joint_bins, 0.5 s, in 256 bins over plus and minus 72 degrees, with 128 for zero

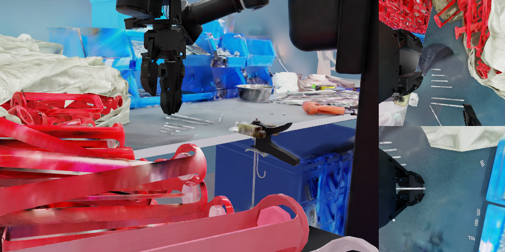R joints -81 -9 98 -27 -142 63 -44, 535 -124 22, 1 1 -100, -1 -100 -1, 5. L joints -86 46 -99 -115 162 18 77, 350 106 119, 0 0 -100, 0 -100 0, 59. Camera -336 820 239, 63 -75 -21, -77 -64 1

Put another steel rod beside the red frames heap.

129 126 126 124 129 126 127 63 128 128 128 128 128 128 128 185
